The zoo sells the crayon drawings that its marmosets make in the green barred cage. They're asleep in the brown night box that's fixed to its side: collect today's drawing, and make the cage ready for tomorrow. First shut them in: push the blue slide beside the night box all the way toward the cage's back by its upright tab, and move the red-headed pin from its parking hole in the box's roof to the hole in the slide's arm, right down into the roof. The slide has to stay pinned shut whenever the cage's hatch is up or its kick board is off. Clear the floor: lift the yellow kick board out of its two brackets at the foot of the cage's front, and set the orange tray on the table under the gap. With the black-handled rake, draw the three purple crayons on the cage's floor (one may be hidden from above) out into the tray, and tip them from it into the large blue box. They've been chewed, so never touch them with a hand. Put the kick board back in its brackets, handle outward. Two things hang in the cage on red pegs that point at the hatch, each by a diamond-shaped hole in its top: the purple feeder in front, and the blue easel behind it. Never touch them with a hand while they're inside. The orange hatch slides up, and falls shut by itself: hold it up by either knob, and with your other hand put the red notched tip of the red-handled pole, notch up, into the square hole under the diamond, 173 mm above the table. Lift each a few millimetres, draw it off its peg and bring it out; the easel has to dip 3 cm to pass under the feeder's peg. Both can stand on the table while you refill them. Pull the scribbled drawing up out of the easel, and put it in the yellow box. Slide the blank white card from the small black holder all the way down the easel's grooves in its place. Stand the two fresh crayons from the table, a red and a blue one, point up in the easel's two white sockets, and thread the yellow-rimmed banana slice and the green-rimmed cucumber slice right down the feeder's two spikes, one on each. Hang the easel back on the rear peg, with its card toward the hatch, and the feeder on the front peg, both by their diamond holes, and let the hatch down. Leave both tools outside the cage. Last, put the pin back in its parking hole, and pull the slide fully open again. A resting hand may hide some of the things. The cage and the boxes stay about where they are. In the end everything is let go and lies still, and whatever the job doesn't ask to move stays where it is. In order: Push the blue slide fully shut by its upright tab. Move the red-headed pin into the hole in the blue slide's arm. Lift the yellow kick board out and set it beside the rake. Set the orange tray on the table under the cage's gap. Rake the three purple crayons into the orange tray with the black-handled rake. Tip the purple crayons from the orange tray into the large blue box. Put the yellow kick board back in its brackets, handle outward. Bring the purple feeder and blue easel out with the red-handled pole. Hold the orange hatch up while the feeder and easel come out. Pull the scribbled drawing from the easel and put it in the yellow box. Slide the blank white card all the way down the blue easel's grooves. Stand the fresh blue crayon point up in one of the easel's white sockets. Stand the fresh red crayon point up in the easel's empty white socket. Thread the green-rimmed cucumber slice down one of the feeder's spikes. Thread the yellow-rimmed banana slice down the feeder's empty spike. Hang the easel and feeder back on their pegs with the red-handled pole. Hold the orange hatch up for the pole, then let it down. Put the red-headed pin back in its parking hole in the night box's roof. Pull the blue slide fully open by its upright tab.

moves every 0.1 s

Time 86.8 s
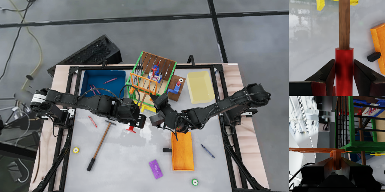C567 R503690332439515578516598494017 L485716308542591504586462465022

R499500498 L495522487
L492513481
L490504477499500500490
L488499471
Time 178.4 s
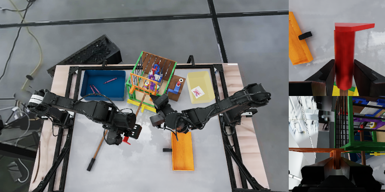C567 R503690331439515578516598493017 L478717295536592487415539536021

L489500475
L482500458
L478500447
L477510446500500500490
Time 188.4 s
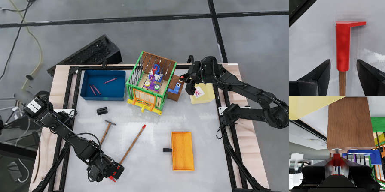C567 R545719372425558531462501408014 L457745257529592474421539547033

hold
R501501501500500500521
R500500501500500500521
R500500500500500500517
hold
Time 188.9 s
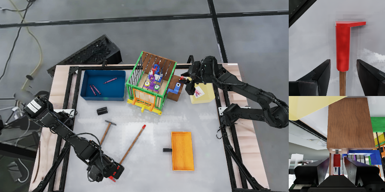C567 R545719372425559531462500407033 L457745257529592474421539547033

hold
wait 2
R510493496
R519486492
R528487476
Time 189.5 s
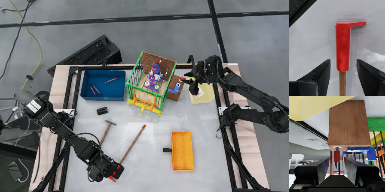C567 R550716369425558531462500408033 L457745257529592474421539547033

R532491461
R502497455
R472499457
R463498470
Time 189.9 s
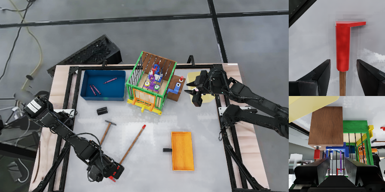C567 R549714353425559531462501407033 L457745257529592474421539547033

R469499482
R483499492
R494499498
hold
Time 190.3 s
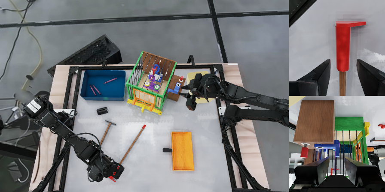C567 R543714350425558532462501408033 L457745257529592474421539547033

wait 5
R494505503
R487510506
R483512507499500500500
R483512507
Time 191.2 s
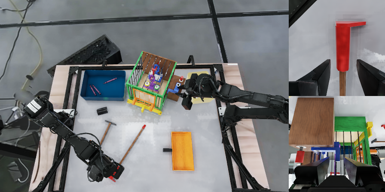C567 R538717352425559531462501407033 L457745257529592474421539547033

R490507504499500500467
R496502501500500501467
R500501499500500500479
R501501500500500500491
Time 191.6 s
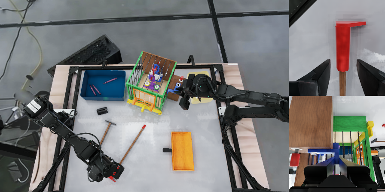C567 R536719352425558531463500407010 L457745257529592474421539547033

R500500500500500500491
R500500500500500500491
R497500491
R493501483
R491501477
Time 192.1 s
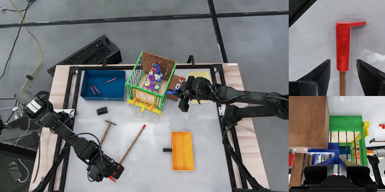C567 R534719349425558531463500407010 L457745257529592474421539547033

R490500475499500500491
R489500475
R489500475
R490500475
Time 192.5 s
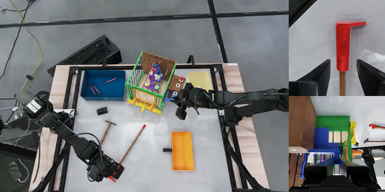C567 R530719338425558531463500407010 L457745257529592474421539547033

R491500477
R495501487
R499501496
hold
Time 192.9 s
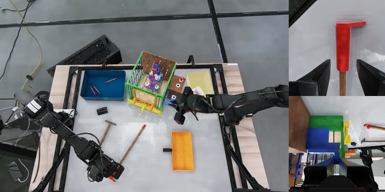C567 R528719334425558531462501407010 L457745257529592474421539547033

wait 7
R500500500499500500523
R500500500499500500523
R500500500500500500519
hold
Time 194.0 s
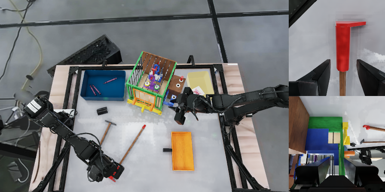C567 R528720333425559530463500407031 L457745257529592474421539547033

hold
R499498500
R499498501
R509491496
R519485492
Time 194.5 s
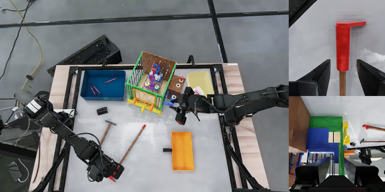C567 R530718332425559530463501407031 L457745257529592474421539547033

R517477493
R510472497
R503480499
R501492500
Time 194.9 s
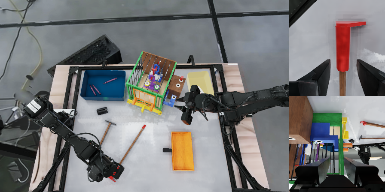C567 R534710331425559530463501407031 L457745257529592474421539547033

hold
hold
hold
hold
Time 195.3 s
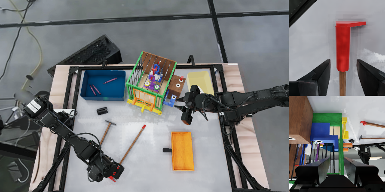C567 R534710331425559530463501407031 L457745257529592474421539547033

hold
hold
hold
hold
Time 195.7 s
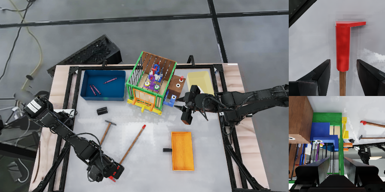C567 R534710331425559530463501407031 L457745257529592474421539547033

hold
hold
hold
hold
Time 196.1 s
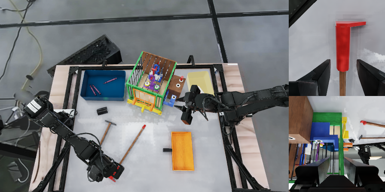C567 R534710331425558530463501407031 L457745257529592474421539547033

done
